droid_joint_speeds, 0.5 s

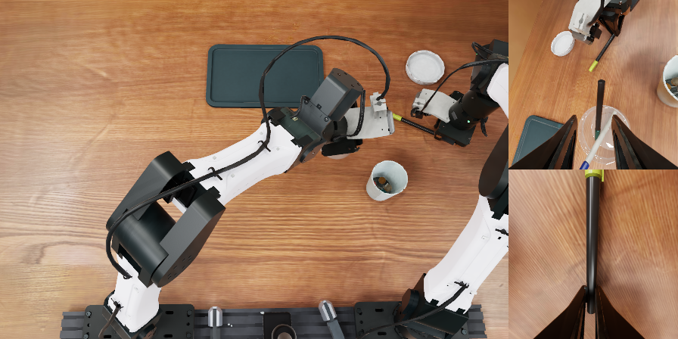R joints -20 123 85 -51 -4 -81, 378 -370 18, 2 6 -100, 88 -47 -1, 6. L joints -46 116 81 -10 9 39, 357 -162 125, 37 -61 -70, -92 -15 -36, 35. Camera 8 36 881, 32 0 -95, -1 -100 0

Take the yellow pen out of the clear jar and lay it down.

[0.00, 0.00, 0.00, 0.00, 0.01, 0.00, 1.00, 0.00, 0.00, 0.00, 0.00, -0.01, 0.00, 0.63]
